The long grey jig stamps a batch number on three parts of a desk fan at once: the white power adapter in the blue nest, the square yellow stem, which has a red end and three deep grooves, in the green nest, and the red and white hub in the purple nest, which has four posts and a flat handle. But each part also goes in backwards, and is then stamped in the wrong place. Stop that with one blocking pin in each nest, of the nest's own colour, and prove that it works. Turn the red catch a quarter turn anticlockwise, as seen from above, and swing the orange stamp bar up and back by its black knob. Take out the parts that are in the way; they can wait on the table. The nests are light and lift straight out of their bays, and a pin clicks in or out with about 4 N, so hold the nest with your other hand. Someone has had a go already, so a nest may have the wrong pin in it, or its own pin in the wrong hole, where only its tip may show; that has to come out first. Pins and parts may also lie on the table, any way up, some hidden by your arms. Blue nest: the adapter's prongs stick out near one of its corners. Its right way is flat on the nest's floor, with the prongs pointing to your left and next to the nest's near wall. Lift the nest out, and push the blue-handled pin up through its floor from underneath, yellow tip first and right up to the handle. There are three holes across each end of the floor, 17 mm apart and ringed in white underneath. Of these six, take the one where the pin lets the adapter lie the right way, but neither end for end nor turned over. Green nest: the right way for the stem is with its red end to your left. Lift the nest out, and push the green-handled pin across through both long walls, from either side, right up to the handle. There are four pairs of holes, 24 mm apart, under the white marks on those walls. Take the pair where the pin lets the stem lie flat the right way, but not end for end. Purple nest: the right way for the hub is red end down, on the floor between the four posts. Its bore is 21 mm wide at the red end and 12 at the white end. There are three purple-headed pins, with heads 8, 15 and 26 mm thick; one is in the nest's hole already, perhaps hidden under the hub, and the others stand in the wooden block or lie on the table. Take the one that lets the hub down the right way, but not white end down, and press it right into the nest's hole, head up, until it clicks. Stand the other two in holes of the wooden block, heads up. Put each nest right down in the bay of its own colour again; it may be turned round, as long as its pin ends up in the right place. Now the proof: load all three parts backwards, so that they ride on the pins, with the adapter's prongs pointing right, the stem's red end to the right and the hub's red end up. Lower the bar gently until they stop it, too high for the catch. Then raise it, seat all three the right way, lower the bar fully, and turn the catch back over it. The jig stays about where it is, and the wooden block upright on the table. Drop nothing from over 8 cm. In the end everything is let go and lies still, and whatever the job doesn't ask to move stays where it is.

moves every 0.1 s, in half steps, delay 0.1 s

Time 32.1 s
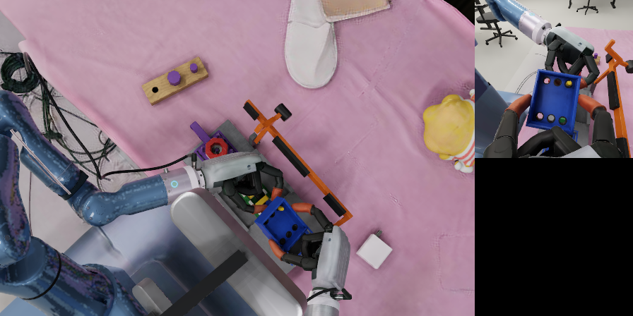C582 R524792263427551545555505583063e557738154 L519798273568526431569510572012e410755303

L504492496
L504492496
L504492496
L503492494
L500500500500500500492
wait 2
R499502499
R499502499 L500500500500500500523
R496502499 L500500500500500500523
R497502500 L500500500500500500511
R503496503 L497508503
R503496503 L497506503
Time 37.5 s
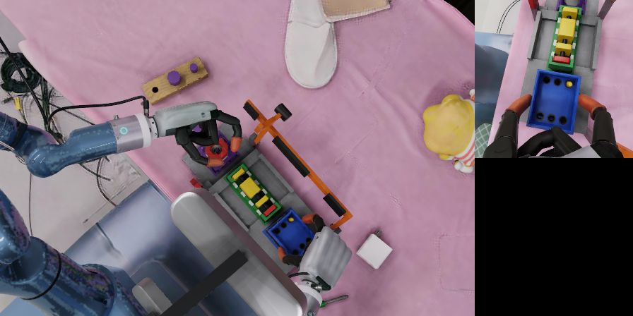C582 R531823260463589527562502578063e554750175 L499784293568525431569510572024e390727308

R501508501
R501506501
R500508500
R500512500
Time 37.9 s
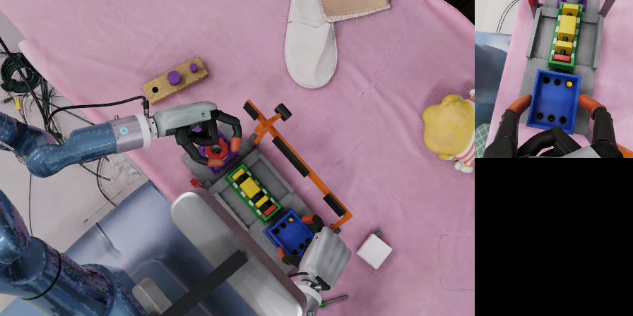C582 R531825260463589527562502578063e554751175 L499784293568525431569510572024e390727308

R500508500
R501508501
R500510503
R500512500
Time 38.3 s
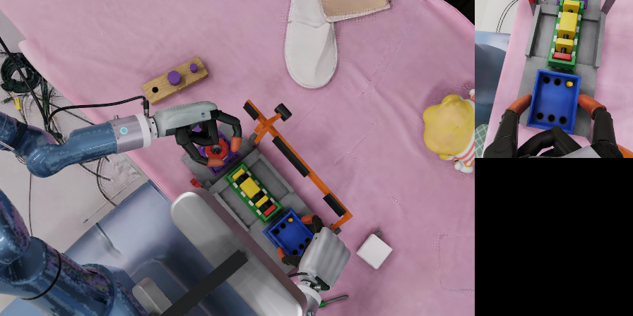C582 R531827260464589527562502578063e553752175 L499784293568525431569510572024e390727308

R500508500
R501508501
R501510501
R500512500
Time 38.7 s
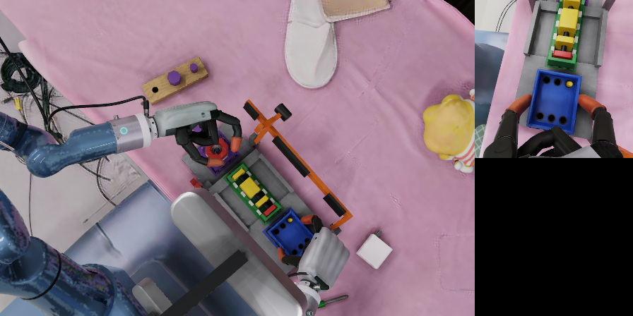C582 R531829260463589527562502578063e553753175 L499784293568525431569510572024e390727308

R500508500
R501504501
R501504501
R501506501
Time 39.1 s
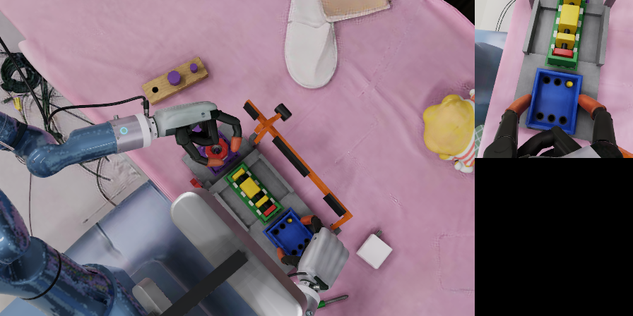C582 R531830260463589527562502578063e552754175 L499784293568525431569510572024e390727308

R500506500
R500506500
R500504500
hold
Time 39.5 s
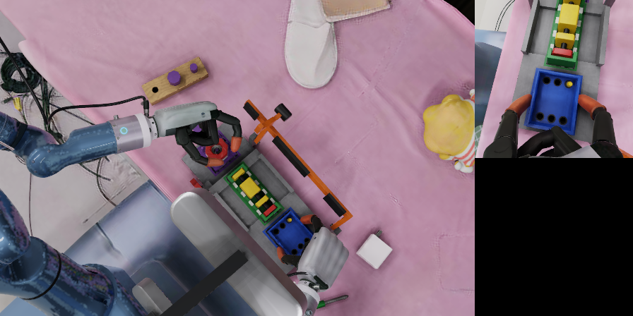C582 R531830260464589527562502578063e552754175 L499784293568525431569510572024e390727308

hold
hold
R500500500
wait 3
R500500500500500500523
R500500500500500500523
R500500500500500500518
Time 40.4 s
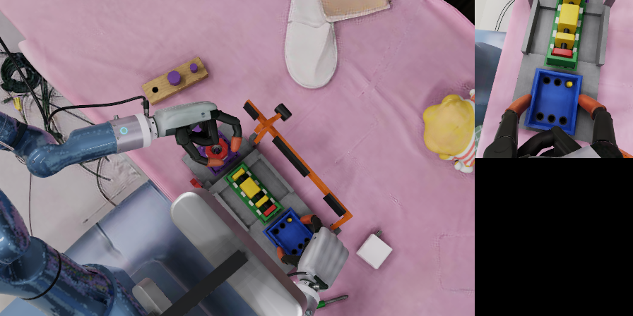C582 R531831260463589527562502578070e552754175 L499784293568525431569510572024e390727308

R500498500500500500506
hold
hold
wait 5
R504484498 L500476506513504507518
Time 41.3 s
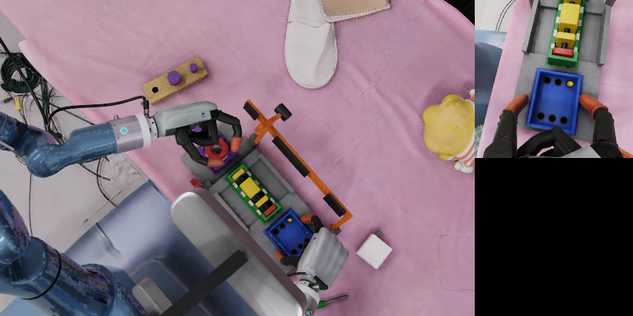C582 R531830260463589527562502578072e553753175 L499784293568525431569510572024e391724309

R507466496 L500452508526508516518
R522454482 L505470513527508517509
R532448469 L506504511523508516500
R529462472 L504514507516506512500
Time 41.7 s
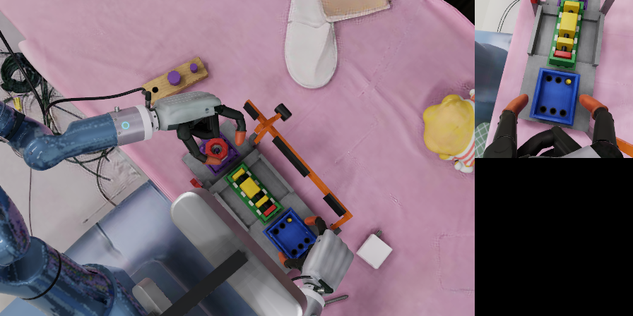C582 R534822257463589527562502578072e556747172 L500780295559546434573505568037e396716312

R533472468 L511530494517506511500
R540474455 L515552481523508513500
R540482458 L515544478515506511500
R538502456 L516544480517506514500
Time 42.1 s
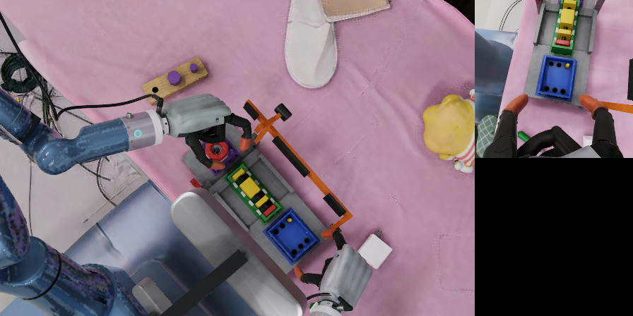C582 R541816250464589528563502578072e559739164 L502787292551560438576502565037e404719315

R542516449 L518556475527508517500
R534518461 L512536478513504509500
R516510482 L509534478512504511500
L509550478525508518500
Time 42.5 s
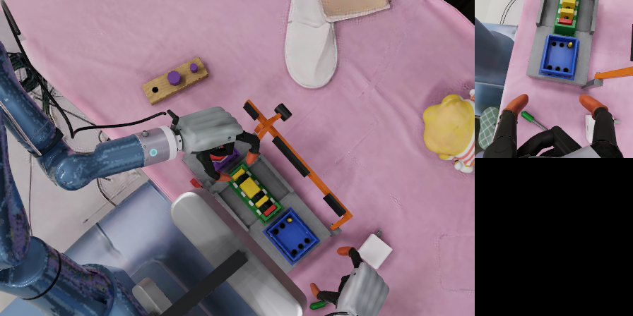C582 R546818244463589527562502578072e559735158 L504796289542574447579500562037e415726317

L515562473528510520500
L514568483529510519500
L514566488526510516500
L511560491522508515500
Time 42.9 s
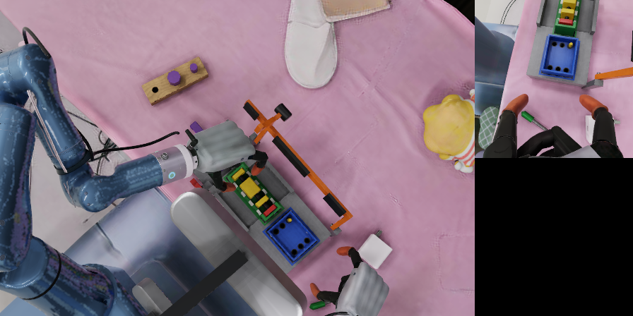C582 R546818244463589527562502578072e559735158 L507809285527588461584499555037e428735315

L511550494519506512500
L507540496515504511500
L504532496512504508500
L503528497509502505500
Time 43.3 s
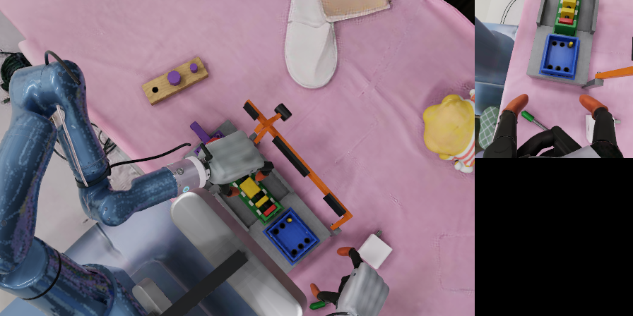C582 R546818244463589527562502578072e559735158 L508817285519594471586499551037e436740312

L503524497507502504500
L501518499506502505500
L501514499506502505500
L501512499506502503500
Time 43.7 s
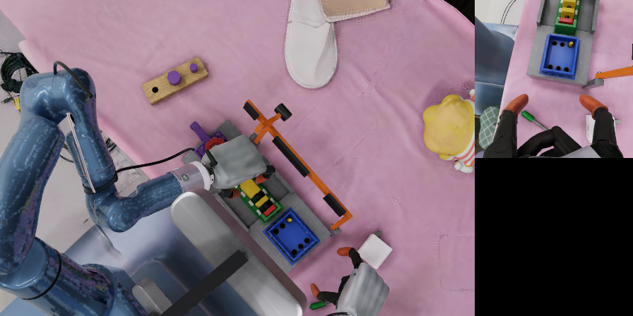C582 R546818244463589527562502578072e559735158 L509821284515596475586500550037e439743310

L501512499504502501500
L501514499504502504500
L501512499504502504500
L501506499
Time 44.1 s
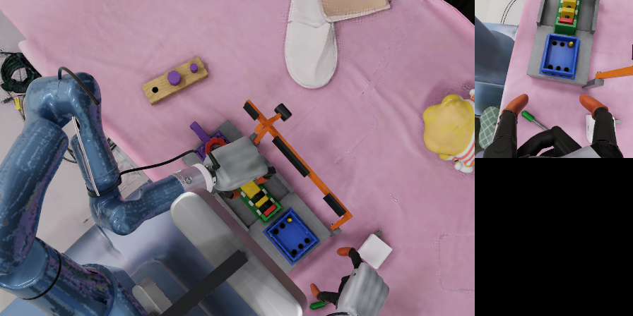C582 R546818244463589527562502578072e559735158 L509823284513597477587500549037e441744309

hold
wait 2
L501510499500498500500
L501516499
L501514499500498500500
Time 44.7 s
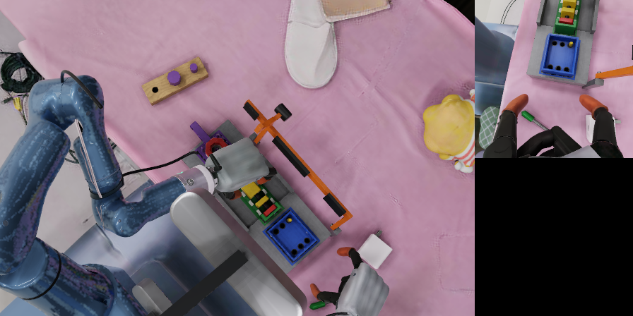C582 R546818244463589527562502578073e559735158 L509825284513597478587500550038e442745308

L500512500
L500514497500496500500
L499516499
L499510499
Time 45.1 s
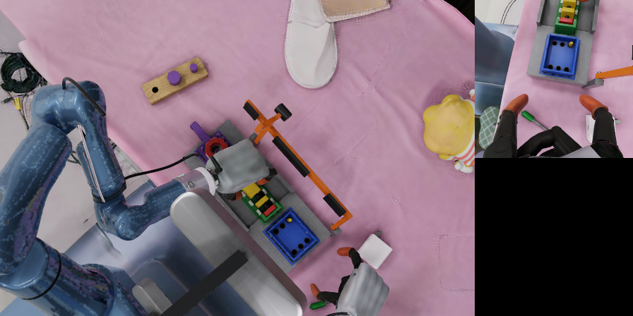C582 R546818244463589527562502578073e559735158 L510828284514597478586499551038e442748307

L500506500500498500490
L500506497500500500490
L501504499500500500465
L500502500500500500468
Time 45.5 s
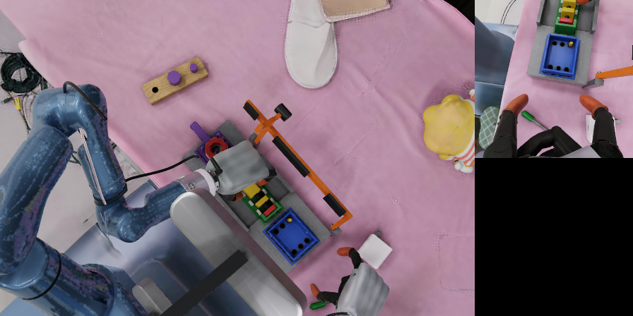C582 R546818244463589527562502578073e559735158 L510829284514597479586499552028e442749306

L499502499500500500477
L499502499500500500477
L499502499500500500477
hold
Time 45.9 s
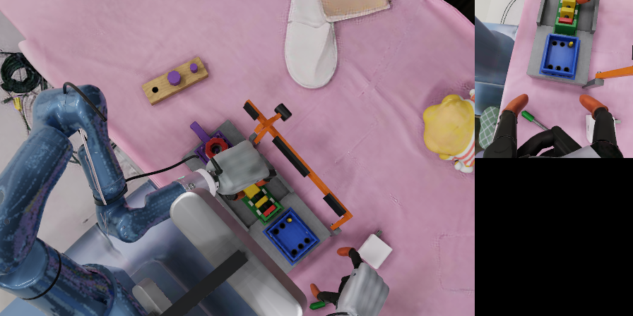C582 R546818244463589527562502578073e559735158 L510829284514597479586499552028e442749306

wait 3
L500498500500496500490
L500496500500492500490
L500482500500494500490
L500470500
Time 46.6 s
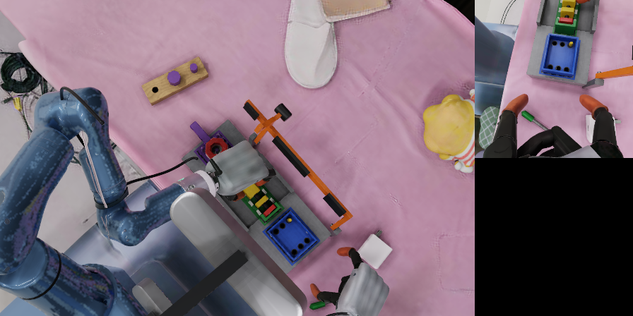C582 R546818244463589527562502578073e559735158 L509828284514597480584499555028e442749305

L503466500
L504464504
L504462504
L504462504
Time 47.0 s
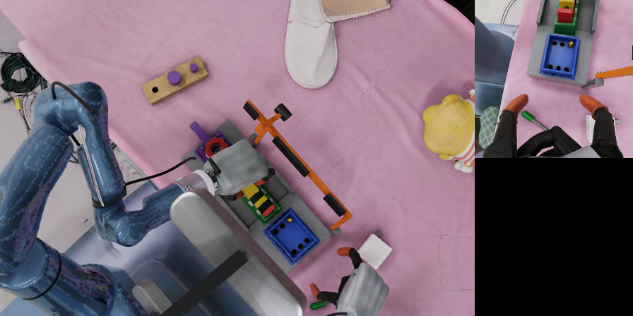C582 R546818244463589527562502578073e559735158 L509822283514597479584500555028e442747307

L480454530501488499490
L455446560501476499490
L450464571501476499490
L455482565501482499490
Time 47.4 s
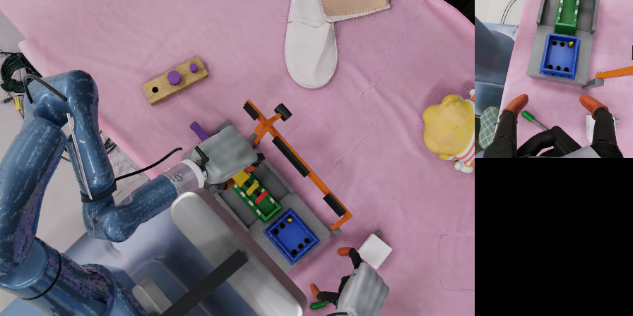C582 R546818244463589527562502578073e559735158 L502814292517597481577500564028e438743311

L457490561501484499490
L474492536501490499490
L476496538501492499490
L468498549501490499490
